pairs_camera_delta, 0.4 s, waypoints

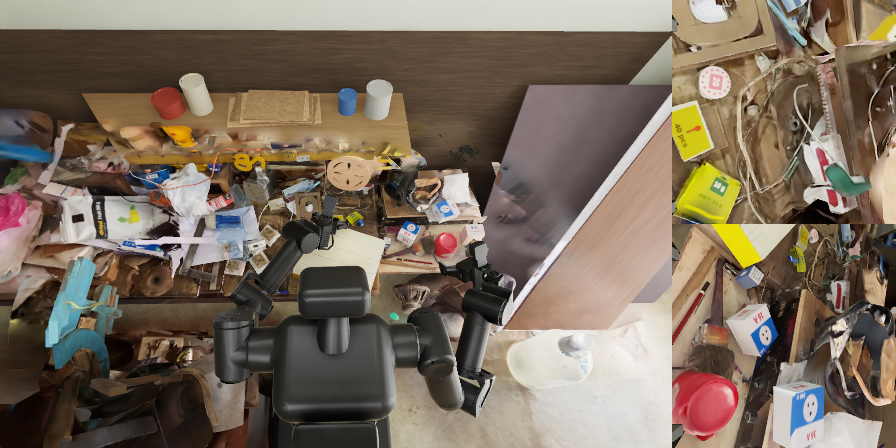R 411 117 1271, -35 -36 86, 91 -34 23, 107. L -16 -28 1450, 16 -30 94, 97 24 -9, 107. Camera 1321, 2 -49 -87

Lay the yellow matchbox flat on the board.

L: position x=+4 y=+1 z=+5 rotation rx=-1.1 ry=-0.3 rz=+0.7 grip=-4
